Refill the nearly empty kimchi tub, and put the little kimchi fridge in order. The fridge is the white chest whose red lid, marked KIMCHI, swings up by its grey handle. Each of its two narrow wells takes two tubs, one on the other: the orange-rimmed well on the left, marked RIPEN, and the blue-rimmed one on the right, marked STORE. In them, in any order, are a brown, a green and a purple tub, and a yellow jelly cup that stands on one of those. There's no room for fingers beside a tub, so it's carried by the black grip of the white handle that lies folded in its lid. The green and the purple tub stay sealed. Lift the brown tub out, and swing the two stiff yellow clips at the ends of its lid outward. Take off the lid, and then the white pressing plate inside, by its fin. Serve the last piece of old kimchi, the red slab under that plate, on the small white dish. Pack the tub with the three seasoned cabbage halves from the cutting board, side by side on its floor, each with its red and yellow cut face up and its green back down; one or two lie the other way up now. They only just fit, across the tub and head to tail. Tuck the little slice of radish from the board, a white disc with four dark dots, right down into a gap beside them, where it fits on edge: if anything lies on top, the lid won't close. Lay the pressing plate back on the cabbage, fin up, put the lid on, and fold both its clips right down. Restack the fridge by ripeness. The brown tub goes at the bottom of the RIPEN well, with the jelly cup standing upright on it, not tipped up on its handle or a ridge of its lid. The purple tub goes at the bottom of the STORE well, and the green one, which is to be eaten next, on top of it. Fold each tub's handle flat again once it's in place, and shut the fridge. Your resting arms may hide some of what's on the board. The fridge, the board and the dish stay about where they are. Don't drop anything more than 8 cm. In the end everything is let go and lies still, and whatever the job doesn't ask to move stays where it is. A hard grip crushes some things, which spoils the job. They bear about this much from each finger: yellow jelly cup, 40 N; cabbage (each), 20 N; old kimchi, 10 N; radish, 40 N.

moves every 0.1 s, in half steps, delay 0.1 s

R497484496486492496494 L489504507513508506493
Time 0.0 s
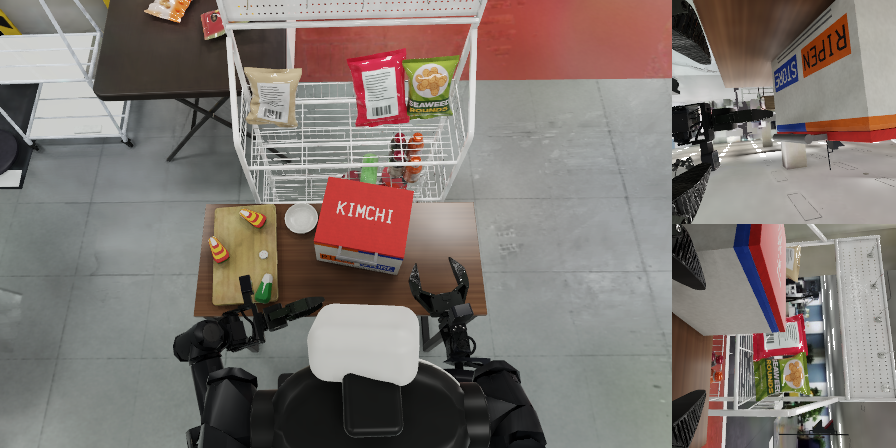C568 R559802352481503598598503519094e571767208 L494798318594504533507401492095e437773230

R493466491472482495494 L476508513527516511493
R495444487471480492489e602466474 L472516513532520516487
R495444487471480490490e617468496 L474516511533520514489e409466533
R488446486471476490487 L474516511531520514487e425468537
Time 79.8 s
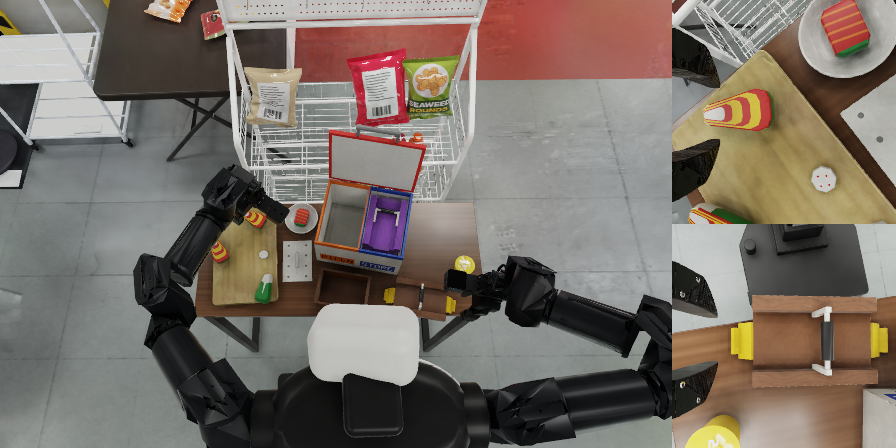C568 R582820318483598503516500599047e639708267 L431815386485598511443500418056e414732299

L498504500
hold
hold
hold
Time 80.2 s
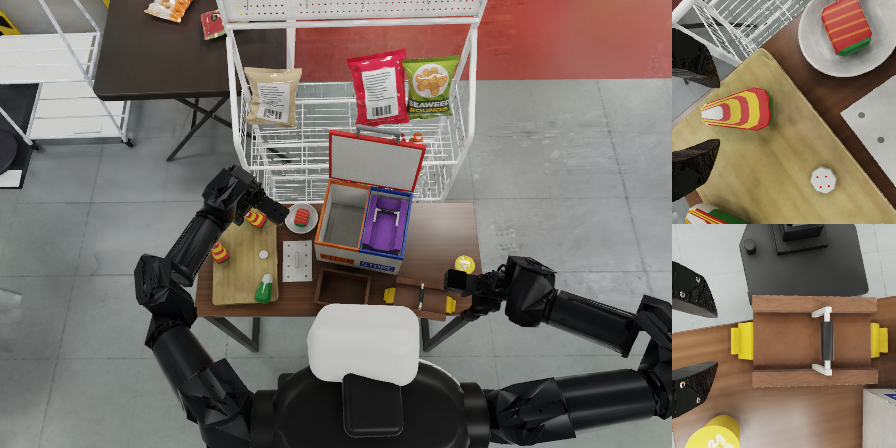C568 R582820318483598503516500599047e639708267 L431816386485598510443500418056e414733299

hold
L502508500498488500495
L504514502498478500495
L506518501498486500500
L502516498
L498516500
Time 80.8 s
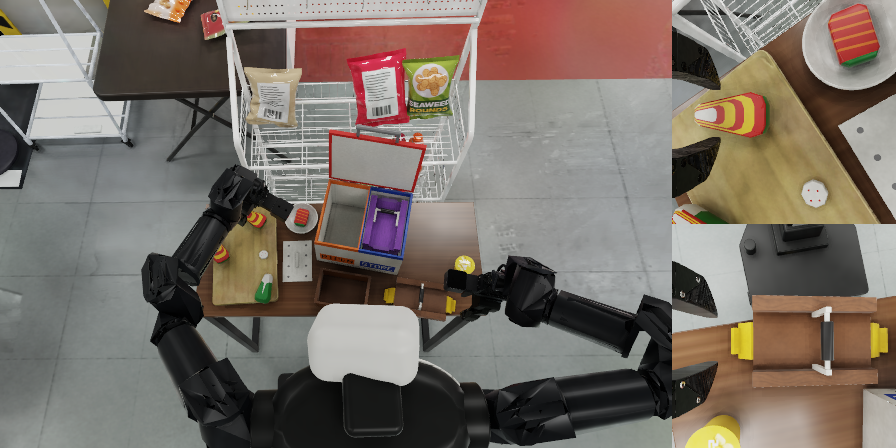C568 R582820318483598503516500599047e639708267 L431819386484598508451499413052e417734301

L500512498
L502512498
L500512498
L500514498
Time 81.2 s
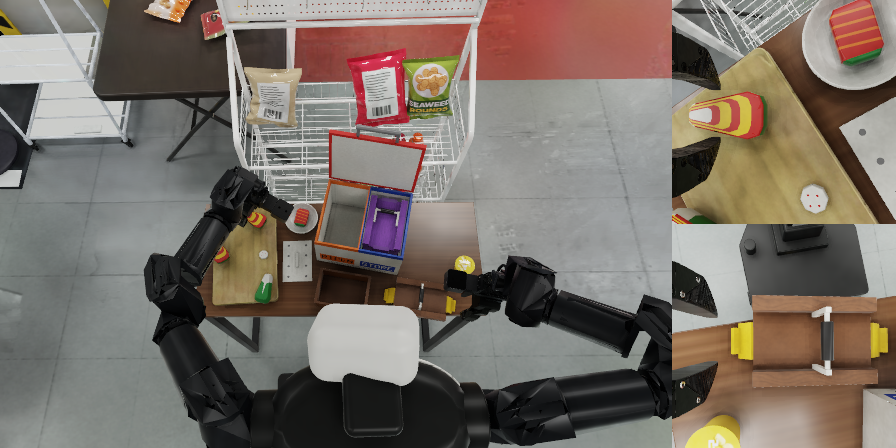C568 R582820318483598503516500599047e639708267 L431821386484598508452499412052e418735301

L500508498500500500495
L500504498500500500495
L500502498500500500491
L498500500500500500491
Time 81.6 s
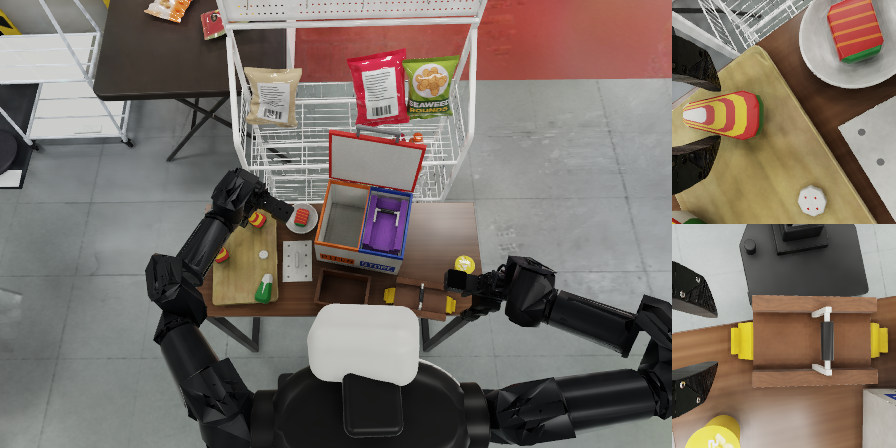C568 R582820318483598503516500599047e639708267 L432822386484598508451499413047e419735301

L498500500500500500491
L498500500500500500491
L498500500500500500491
L498500500500500500491
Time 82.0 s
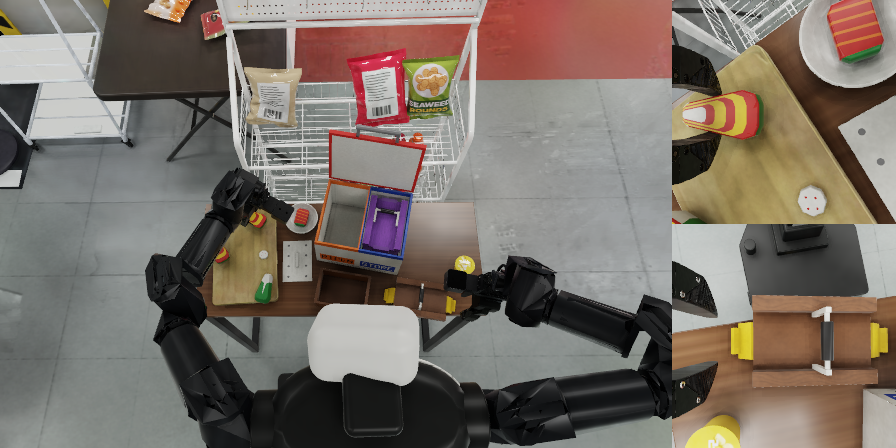C568 R582820318483598503516500599047e639708267 L431822386484598508451499413037e419735301

L500500500500500500493
L500500500500500500495
L500500500500500500495
L500500500500500500506
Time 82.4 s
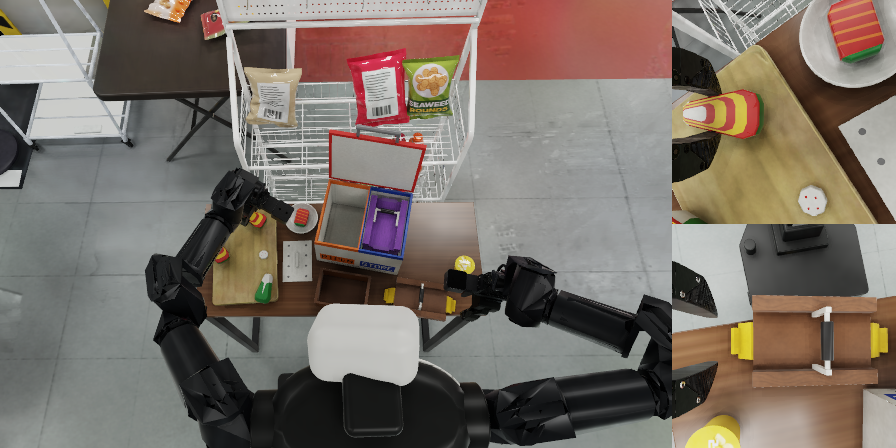C568 R582820318483598503516500599047e639708267 L431822386484598508451499413036e419735301

hold
hold
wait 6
L503462494
L507426491500504498500
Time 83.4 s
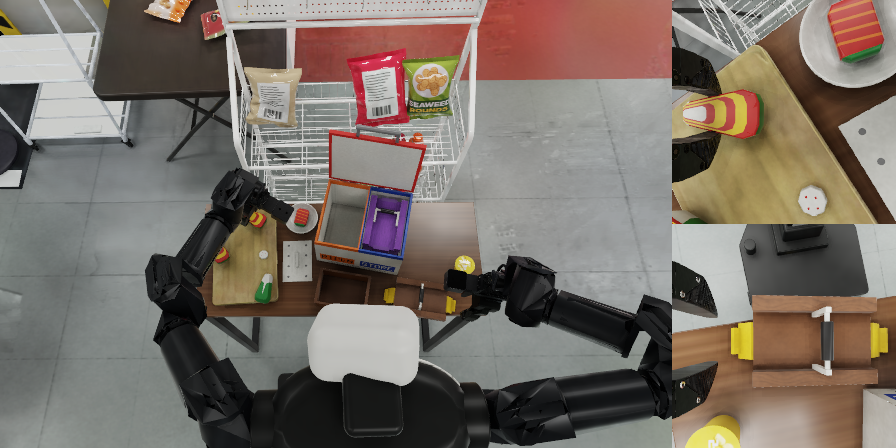C568 R582820318483598503516500599047e639708267 L432821386484598508451499413036e417735300

L531412474505516495500
L550414450505528493500
L558424433503534490500
L555426432505532493500
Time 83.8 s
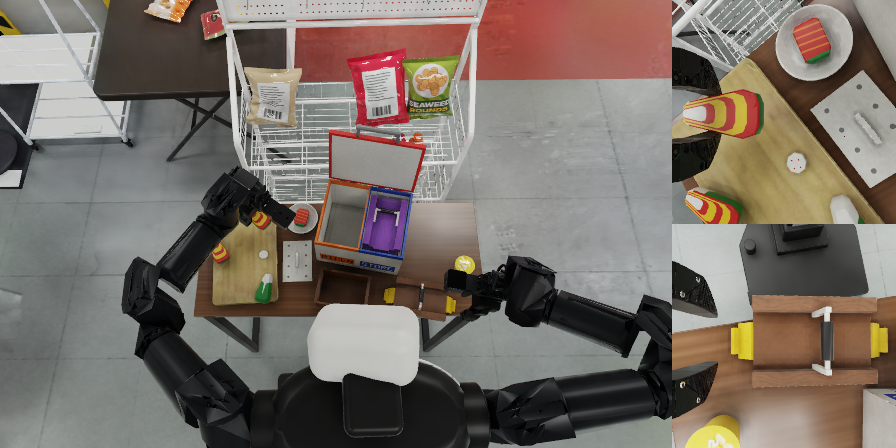C568 R582820318483598503516500599047e639708267 L439805378490599511439503421036e407731294

L556426432505532493500
L560426433503534490500
L553444444503528492500
L548462453505524495500e479478487
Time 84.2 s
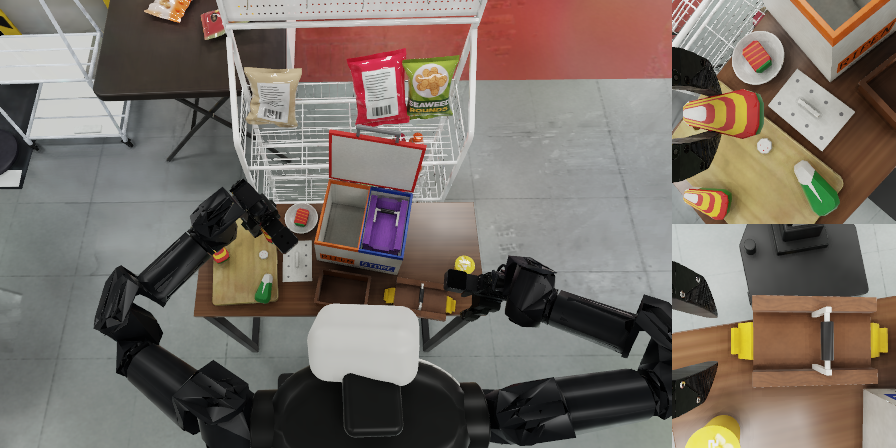C568 R582820318483598503516500599047e639708267 L451790364499599515423509437036e398727287

L548470453502522496500e485478492
L532478470502514498500
L538488472502516496500
L551494464503520494500
